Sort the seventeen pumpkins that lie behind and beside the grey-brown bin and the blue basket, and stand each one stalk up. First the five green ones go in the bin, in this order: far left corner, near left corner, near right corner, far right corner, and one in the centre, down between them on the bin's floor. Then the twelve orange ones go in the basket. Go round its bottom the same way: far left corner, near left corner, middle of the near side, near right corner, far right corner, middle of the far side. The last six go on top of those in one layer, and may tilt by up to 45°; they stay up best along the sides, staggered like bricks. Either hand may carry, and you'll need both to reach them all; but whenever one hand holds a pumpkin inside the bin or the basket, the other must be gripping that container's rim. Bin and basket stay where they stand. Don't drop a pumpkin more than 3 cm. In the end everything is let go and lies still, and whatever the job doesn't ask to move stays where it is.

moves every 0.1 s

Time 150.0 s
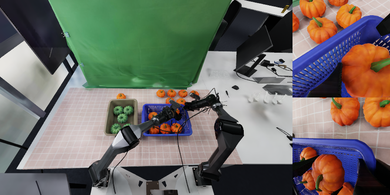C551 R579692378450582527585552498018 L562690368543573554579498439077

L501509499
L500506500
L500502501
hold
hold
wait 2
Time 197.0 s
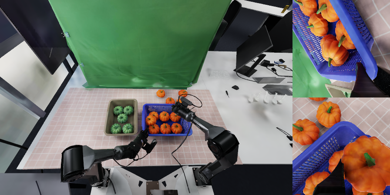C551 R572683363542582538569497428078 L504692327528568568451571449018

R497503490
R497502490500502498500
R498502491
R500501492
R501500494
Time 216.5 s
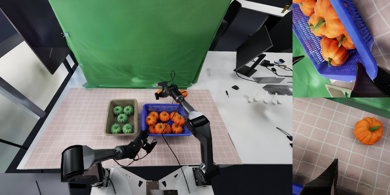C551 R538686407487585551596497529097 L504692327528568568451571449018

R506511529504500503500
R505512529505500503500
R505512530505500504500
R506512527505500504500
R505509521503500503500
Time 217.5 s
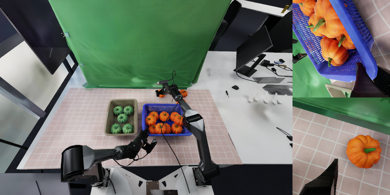C551 R540693422484579559596499528097 L504692327528568568451571449018

R503507510
R503507510502500502500
R503505508
R503503506
R503502505
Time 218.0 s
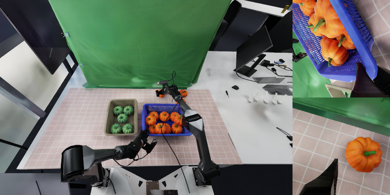C551 R540695423483579560596499528097 L504692327528568568451571449018

R502501504
R502501504
R502501504
R502501504
R502502503
R503502503
R503502503
R503502503
R503502503
R502502503
R502502503
R503506509501500502500
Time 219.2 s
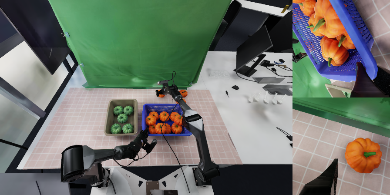C551 R540695424483578560596499528097 L504692327528568568451571449018

R504510516502500503500
R503520518503499503500
R503529517502499503500
R501531514
R501529511
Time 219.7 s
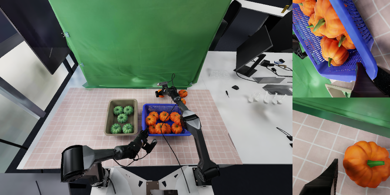C551 R540704429481577561596501529097 L504692327528568568451571449018

R501520508
R501513507
R502506506501500501495
R502502505501500501495
R502501503501500501490
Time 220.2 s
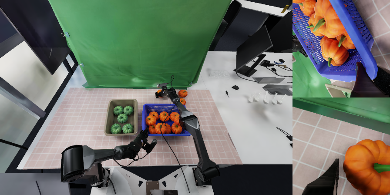C551 R539709430480576562596501529092 L504692327528568568451571449018

R503501502500500501490
R503502502500500501490
R503501502500500501490
R503501502500500501490
R503501502500500501490
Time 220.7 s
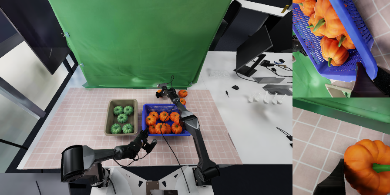C551 R539709430480576562596501530077 L504692327528568568451571449018

R503501502500500501490
R503501502500500501490
R503500502500500501495
R502501501500500501495
R501494499501500501495
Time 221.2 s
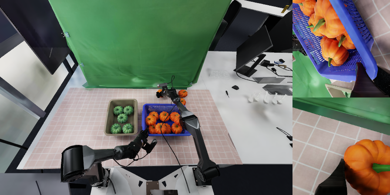C551 R540709431480576562595502530076 L504692327528568568451571449018

R501488498501500501505
R501476494501499501500
R502465490502498501500
R500456478501496501500
R497452469501495501500
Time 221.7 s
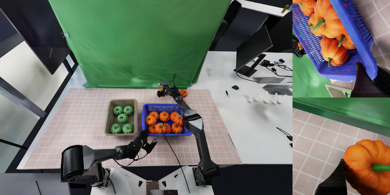C551 R541701427478576561595502532076 L504692327528568568451571449018

R493458464500494501500
R491466463500494501500
R488474463500494501500
R486478461500494501500
R486479460500494501500
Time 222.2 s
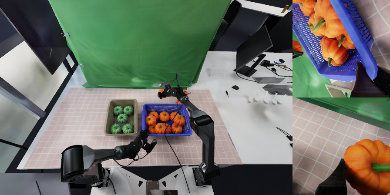C551 R539687410472577558592504539076 L504692327528568568451571449018

R487479460500494501500
R487482459500493501500
R487486458500493501500
R488489458500494501500
R488494459501494501500
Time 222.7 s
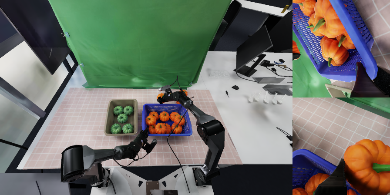C551 R535681393467578554588505546076 L504692327528568568451571449018

R489497463501495501500
R490499469501495501500
R492500474500496501500
R493499480500497501500
R494500484
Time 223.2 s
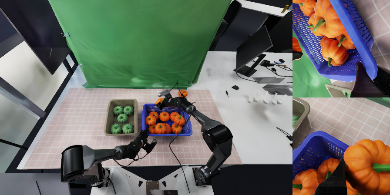C551 R533681382464578552586506551076 L504692327528568568451571449018

R495501487
R495502488501498501500
R495501489
R495501489501498501500
R495501489500498500500
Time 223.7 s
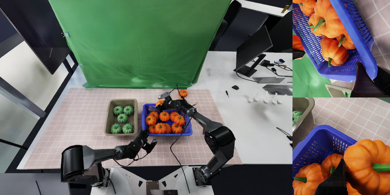C551 R533683378463577551585506552076 L504692327528568568451571449018

R495501490
R496500493
R497499495
R497498497
R497498497
R497498497
R497498497
R497498497
R498498497
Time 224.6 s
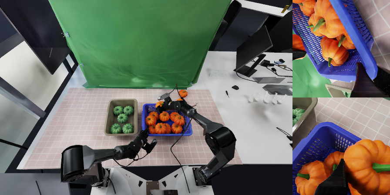C551 R532683376462578551585506553076 L504692327528568568451571449018

R498499498
R499499498
R499499498
R499499498
R499499499
R498499499
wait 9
R501504494499499501500
R501508488498499502500
R500518488498498502500
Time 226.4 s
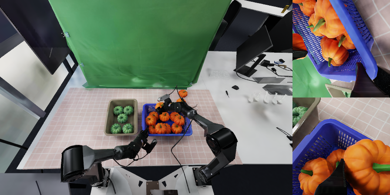C551 R532684374461578550584507554076 L504692327528568568451571449018

R499527491498499502500
R499528496
R499528499
R499524500
R499520499
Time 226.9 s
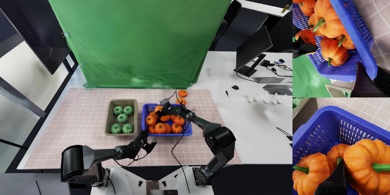C551 R531692372459577549584510554076 L504692327528568568451571449018

R499514499498499499514
R500510499498499499510
R500508499498499500505
R500507499
R500507499
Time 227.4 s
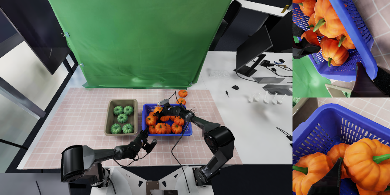C551 R531693372458577549583510555086 L504692327528568568451571449018

R501507499
R502500499
R502492500498501500500
R506478502496503501500
R509464503494503501500
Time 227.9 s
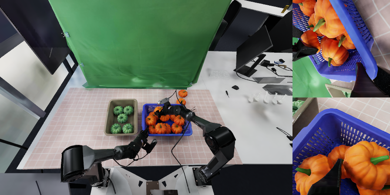C551 R531689373459577549584512553086 L504692327528568568451571449018

R521466509492506501506
R530474514491508499506
R530485513491508498500
R532495515491508497507
R536504518490509497507
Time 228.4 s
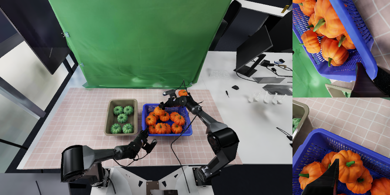C551 R540677379463580548589516542095 L504692327528568568451571449018

R540509521489509496500
R530509514491507497500
R530511513491507496500
R532513515490508495500
R538515520489509495500
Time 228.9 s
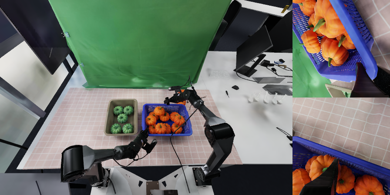C551 R552679388472586544594515530097 L504692327528568568451571449018

R530514513491507496500
R531515512491507496500
R534517514491508495500
R540519517490510494500
R531516511492507496500
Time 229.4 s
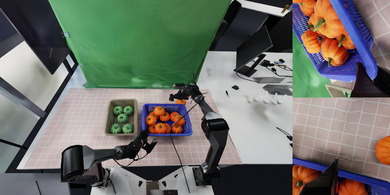C551 R565683396482590539598512518097 L504692327528568568451571449018

R530518509492507496500
R529518508492507496500
R530519508492508496500
R528518506492507496500
R523515504493506497500
